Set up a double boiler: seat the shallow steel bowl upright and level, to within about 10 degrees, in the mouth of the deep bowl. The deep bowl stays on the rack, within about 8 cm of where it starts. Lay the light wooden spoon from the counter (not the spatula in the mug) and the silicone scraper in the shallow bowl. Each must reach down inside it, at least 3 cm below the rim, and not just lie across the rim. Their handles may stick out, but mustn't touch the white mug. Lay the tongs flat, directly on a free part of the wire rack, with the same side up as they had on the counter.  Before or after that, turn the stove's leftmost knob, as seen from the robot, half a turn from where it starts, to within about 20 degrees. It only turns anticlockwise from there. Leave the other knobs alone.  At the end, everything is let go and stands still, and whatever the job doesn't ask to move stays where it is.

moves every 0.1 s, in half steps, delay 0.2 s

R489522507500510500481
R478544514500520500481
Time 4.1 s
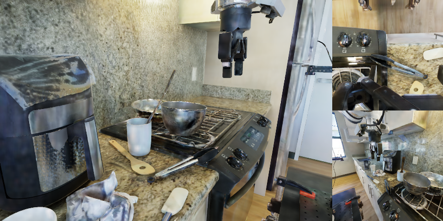C515 R543517385506600497442500418088e640432323

R466564520502534501485
R462580523502546501495
R466578520500552500500
R469572517499556502500
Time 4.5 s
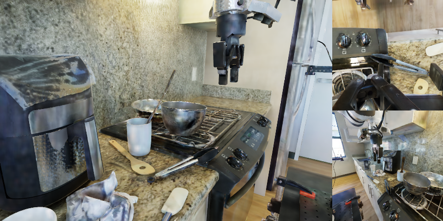C515 R541521386505600497437501422069e637431324

R472560514501558503500
R476554513501558503500
R480548510504558501500
R480546510504558501500
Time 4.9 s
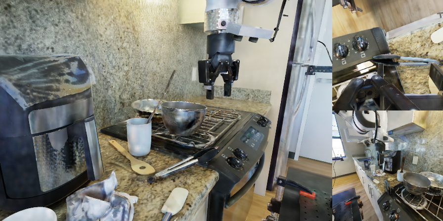C515 R535532389504600496417501444070e628429328

R480546508503558503500
R482546509501558503500
R484544509501558503500
R484544509501558503500
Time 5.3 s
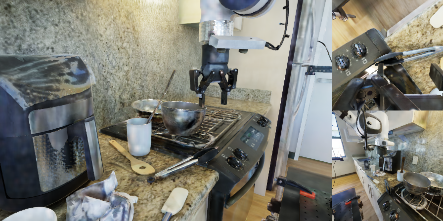C515 R532538391503600496405501469070e623428330

R485544507501558503500
R483544507502560501500
R485542506502560501500
R485542507502558501500
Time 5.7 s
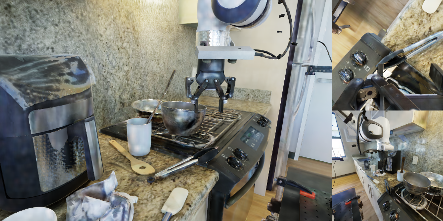C515 R529544393501600497400501496070e619428333

R485540507502558501500
R485538507502558501500
R487538508502558501500
R487536508502558501500
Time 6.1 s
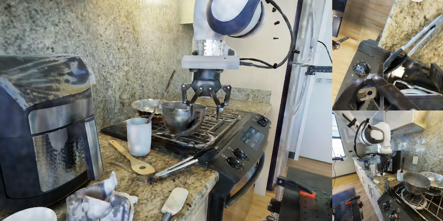C515 R527549394501600497403501525070e614428336

R486534510502558501500
R486532510502558501500
R486532510503558499500
R487532513503558499500
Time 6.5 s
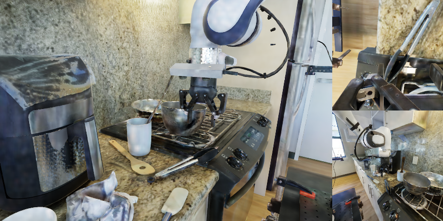C515 R525554395500600498414501551070e610428338

R487536513504558499500
R487538514504554499500
R490532511503540499500
R492528510503526499500
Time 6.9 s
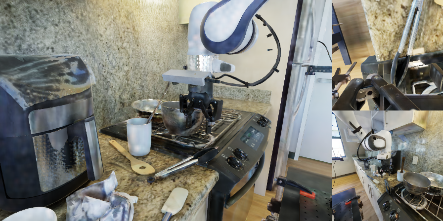C515 R523559396499600498432501573070e607429341

R495524509503516499500
R495524507503512499500
R497522508503510499500
R498522506503508499500
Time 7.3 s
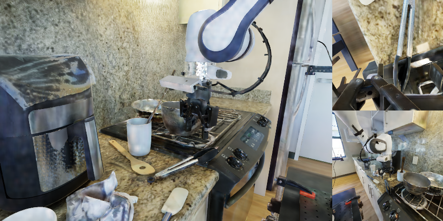C515 R522563396500600499442501582070e604429344

R497522508503508499500
R498520506503506499500
R498514506
R498508506
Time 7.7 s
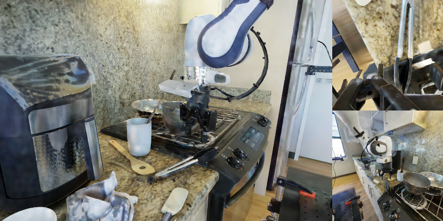C515 R522565397500600499445501584070e602430346

R498504506
R498502506
hold
hold
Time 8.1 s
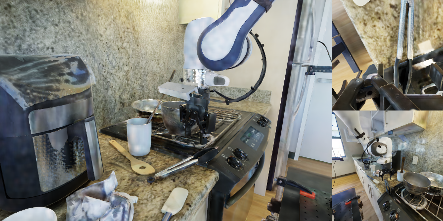C515 R522567397500600499446501584070e601430347

hold
hold
hold
hold
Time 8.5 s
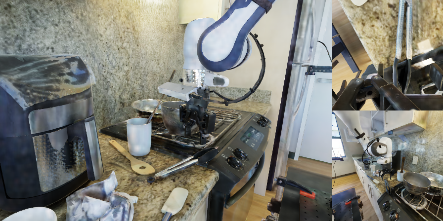C515 R522567397500600500447500585070e601431348

R494524498
R486548497500502500500
R482570496
R483578494
R485574495
R486556497
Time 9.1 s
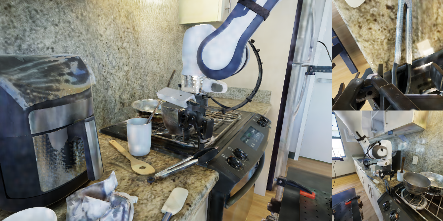C515 R520573397500600501447500585070e598432351

R489544501
R493534502
R495528502
R499524504
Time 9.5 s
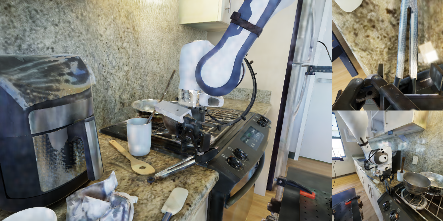C515 R519581396500600500447500585070e592435357

R501520504
R501518504
R501518503
R501520503
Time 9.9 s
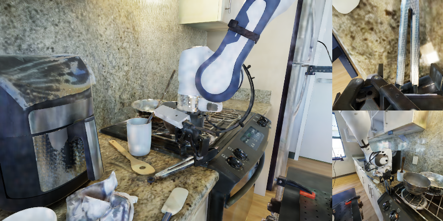C515 R518585396500600499447501585070e590436359

R501516503
R501510503
R501506503
R501502503502502501460
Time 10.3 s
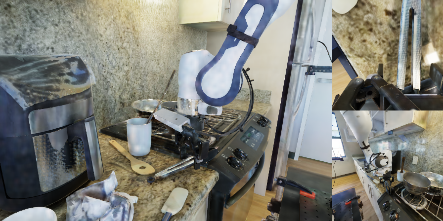C515 R518587396500600499447501585070e588437361

R501500503502502501460
R504500501502500501460
R504502501501500498460
R506502500501500498460
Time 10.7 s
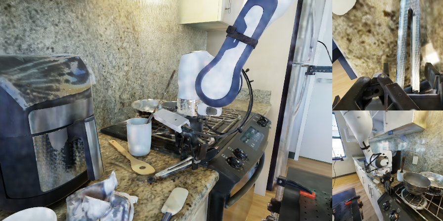C515 R518588397499600499448500585056e588438361

R506502500501500498463
R506502500501500498466
R506502500501500498466
R506502500501500498466
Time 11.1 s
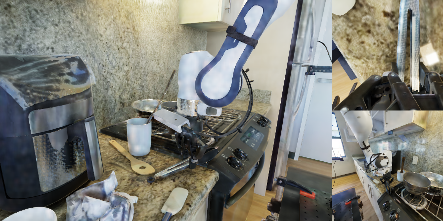C515 R517588397499600499448500585034e588438361

R506502500
R506502500
R506502500
R506502500
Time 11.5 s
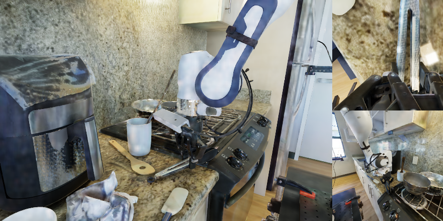C515 R517588397500600500448500585034e588438361

R506502500
R506502500
R506502500
R506502500
R506502500
R506502500
R506502500
R506502500
R510476501
R512448502
R535434516500496500490
R556422528500492500490
R573424534498490499490
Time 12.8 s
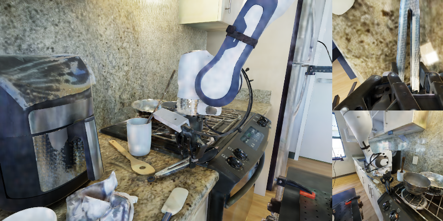C515 R518587397500600500448500586034e589437360

R589436537498488499490
R598448536498486499490
R600458535497484501490
R578466520497488501490
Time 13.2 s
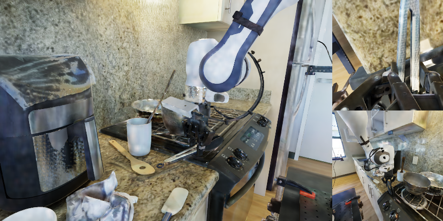C515 R524580403499600500446499584034e595434356

R575468522497486501490
R576466524497486501490
R586466534497484501490
R570468524497488501490
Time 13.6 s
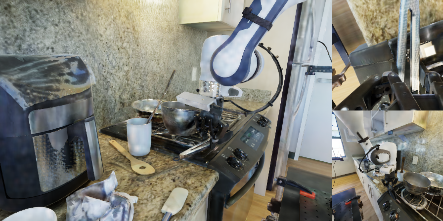C515 R535576409499600500442499582034e600432353

R569468528497488501490
R567468532497486501490
R575468541496484501490
R562472530496486501490
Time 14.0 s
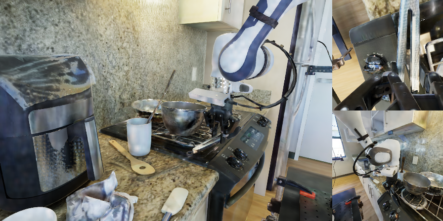C515 R546574416499600500438499578034e605430352

R560472535496486501490
R555472542497486503490
R560470554497484503490
R546472544497488503490
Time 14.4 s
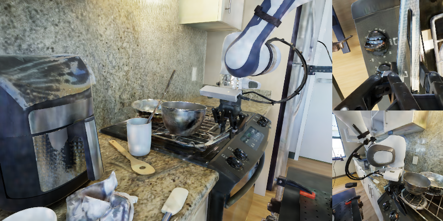C515 R555572423499600500434500575034e607430351

R544472551495488502490
R542474557495486502490
R544476568495484502490
R534482554495486502490
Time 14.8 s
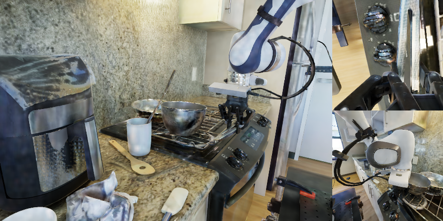C515 R563570431499600500431499572034e609430353

R532488562495486502490
R530490567493486502490
R532490579493484502490
R525490564493488502490
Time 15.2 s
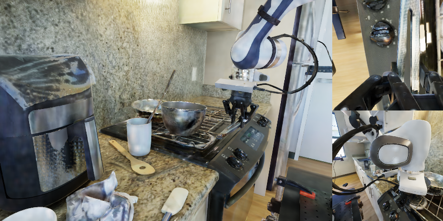C515 R570568440499600500427499568034e609431355

R521492569495488502490
R519494574495486502490
R521492586494484504490
R515494567492488504490
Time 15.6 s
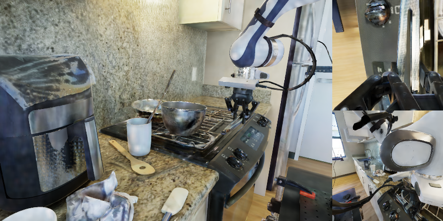C515 R574567449499600500425500566034e608432360

R513496572492488504490
R507496579492488504490
R505496590494486504490
R502496573494488504490
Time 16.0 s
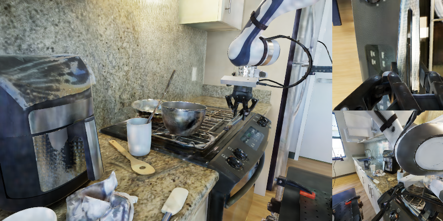C515 R578567461499600499421500562034e606435368

R497500575494490504490
R492502580494490504490
R488502591494490504490
R488502572494490504490
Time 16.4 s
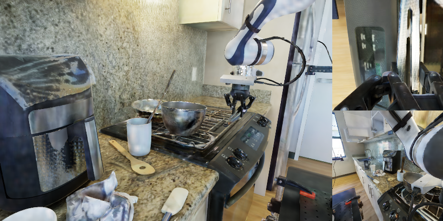C515 R580567473499600499419500559034e604439375

R480506576494492504490
R473508579494492504490
R465508589494492504490
R470506570494492504490
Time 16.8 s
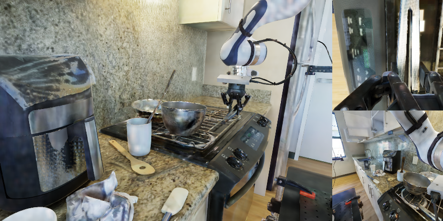C515 R579568484500600499418500558034e602444383

R463510572494494506490
R457512574494494506490
R450512584494494506490
R458508568495494507490
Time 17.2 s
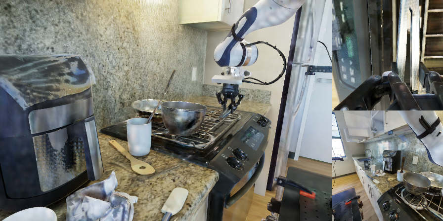C515 R575569494500600498418501557034e599451390

R456514567495496507490
R457516563494496506490
R455516563494496506490
R460514556494498506490
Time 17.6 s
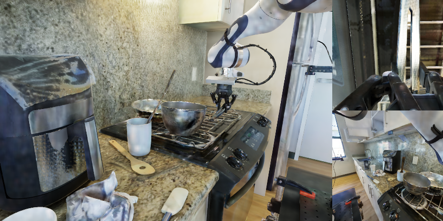C515 R571571504501600499417501556034e596460397

R466522543495498509490
R473526529495500509490
R479526518495500509490
R483520511493500508490
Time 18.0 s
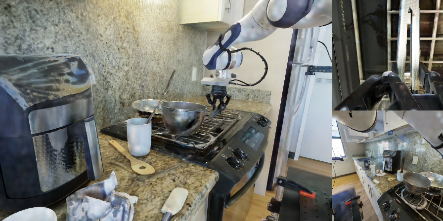C515 R567574512501600498416502555034e594468402

R485514507493500508490
R486512504495500509490
R485512499495500509490
R487512495495500509490
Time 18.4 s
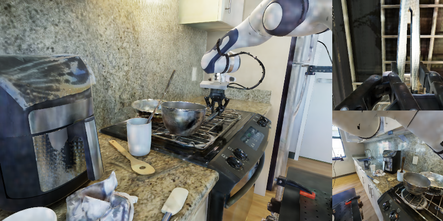C515 R566579514501600498416502555034e593473405

R486510497495500507490
R488504498495500507490
R487500500497500508490
R488500498497500508490
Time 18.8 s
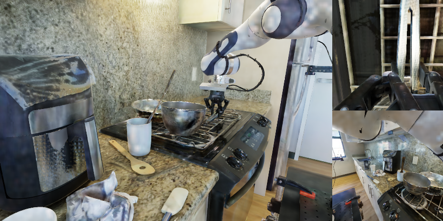C515 R566581514501600497416502555034e593474406

R488498498497500508490
R488498498497500508490
R488498498497500508490
R488498498497500508490
R488498498497500508490
R490498499495500507490
R494498498496500505490
hold
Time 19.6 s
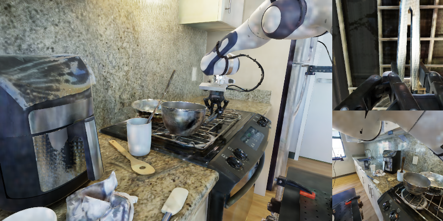C515 R564581514499600497417501555034e593475406

R499500496
R499500496
R499498496
R500498494
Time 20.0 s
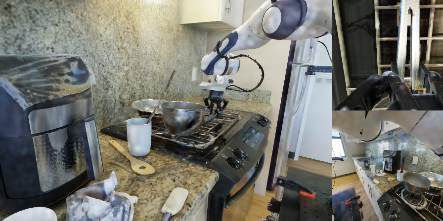C515 R564581515498600497417500556034e594475406

R500498494
R500498494
R500498494
R500498494
R500498494
R500498494
R499498496
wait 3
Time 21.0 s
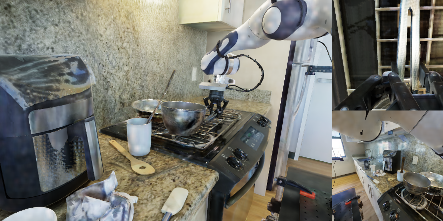C515 R564581514498600496417501556034e594475406

hold
R501500498500498500521
R501500498500498500521
R501500498500498500521
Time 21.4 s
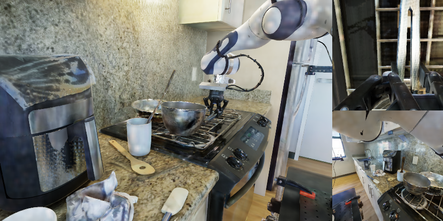C515 R564581514498600496417501555034e594476406

R501500498500500500514
R501500498500500500505
hold
hold
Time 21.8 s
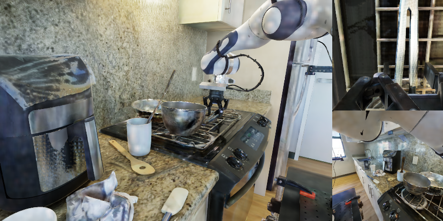C515 R564580514498600496416500555055e594475406

R501502496
R501502496
R501502496
R501502496
R501502496
R503482497
R503462499
R491446495504492508493
R480436491508484513493
R462438483509476522500
R452444475512470527500
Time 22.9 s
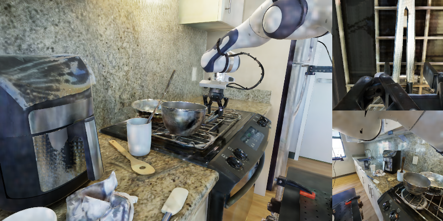C515 R563577515496600497415498553050e594474406

R445446470515468531500
R443444468514466532500
R442438465514466532500
R442434465514466532500
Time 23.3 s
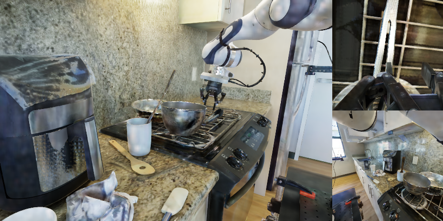C515 R554569514482598500410484540047e597468403

R442430465514466532500
R442430465514466532500
R442430467515466531500
R441430469515466531500
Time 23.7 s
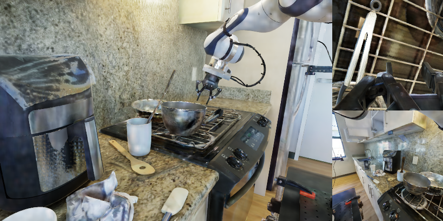C515 R544559510464593499409465521047e601463401

R445438470512472527500
R449446470509476522500
R471466475504484514500
R490482480502492505500
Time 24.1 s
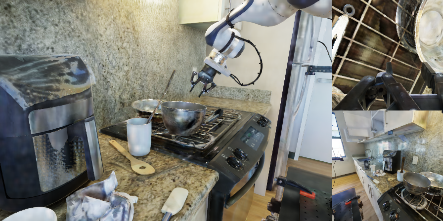C515 R534550508450587498413451505047e604460399

R505494487
R510498491
R511500491
R511500491
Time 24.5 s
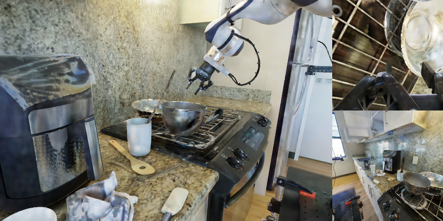C515 R529546506445584497416445498047e604459399

R510500491
R510500491
R510498491
R510498491
R510498491
R510498491
R510498491
R510498491
R507498492
R506498496
hold
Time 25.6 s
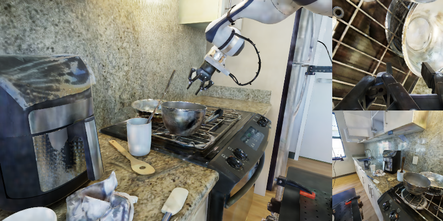C515 R530546505445584496416445498047e605458398

hold
R501504503
R501504504
R500504506
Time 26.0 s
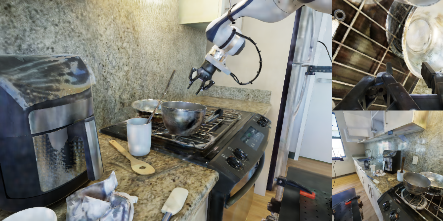C515 R530545504446584496416446498047e605457398

R500502506
R500502506
R500502506
R500502506
R484520503503500510500
R471540498504498520500
R458562494505498529500
R448578492505498534500
R448580497505498534500
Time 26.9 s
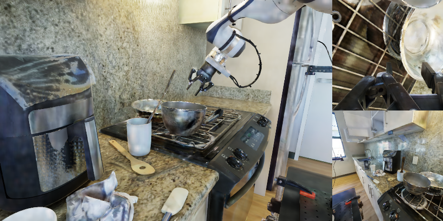C515 R528547503441581496419441497047e605458398

R445578500505498529500
R446568504505500527500
R447556507505500523500
R460538512503502516500
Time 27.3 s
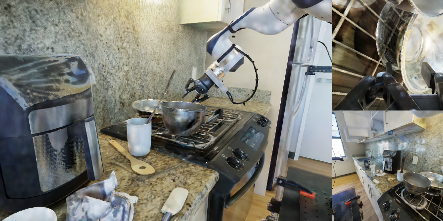C515 R522557500431572496428430495047e607461401

R465530515503502510500
R468522519504502508500
R468520521502502505500
R467520522502502505500
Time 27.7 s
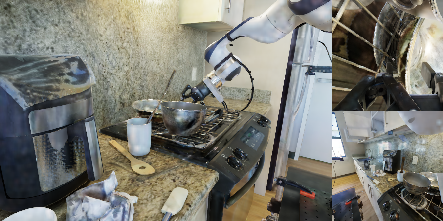C515 R517565498425566495434425494047e608466404

R471518524502504505500
R472518526502504505500
R471518528
R469518528
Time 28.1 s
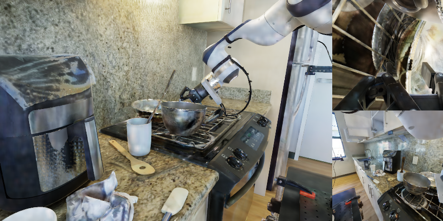C515 R514567497424565495435424494047e607467405

R469518528
R474514527
R478512528
R482508528503504503460
